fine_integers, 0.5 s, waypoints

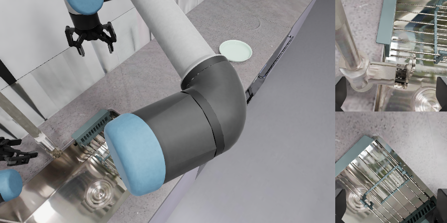R 332 -304 379, 0 0 -100, -68 -73 0, 85. L 373 51 176, 4 -64 -77, -99 -12 4, 85. Camera -211 6 856, 35 -45 -82, -79 -61 0
33246,-30432,37865,29228,-11508,-72,8493,37330,5090,17565,19371,-16980,6518,8494

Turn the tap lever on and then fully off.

33240,-30429,37851,29229,-11508,-78,8493,34334,3414,15854,17552,-17633,7243,8493
